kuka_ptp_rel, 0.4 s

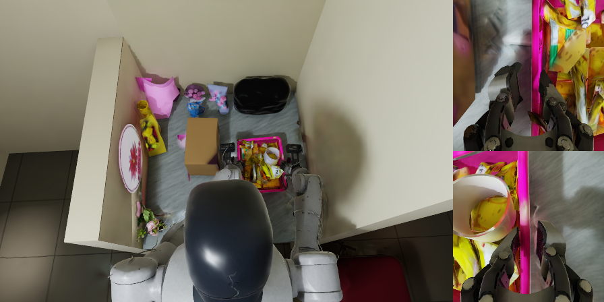R joints -78 -80 100 -87 -67 -9 52, 500 -300 82, 67 18 -72, 0 -97 -24, 22. L joints 57 -104 -53 -59 66 35 -39, 511 -68 83, 58 -18 -79, 0 -97 22, 22. Camera 34 -15 1384, 38 0 -92, -5 -100 -2

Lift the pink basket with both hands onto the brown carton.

R: PTP_REL {A1 1.46, A2 -0.07, A3 -0.57, A4 3.02, A5 -0.53, A6 -0.31, A7 -1.64}
R: GRIP(23.2)
L: PTP_REL {A1 -2.98, A2 -0.07, A3 2.07, A4 5.26, A5 -5.34, A6 -0.04, A7 3.97}
L: GRIP(21.0)
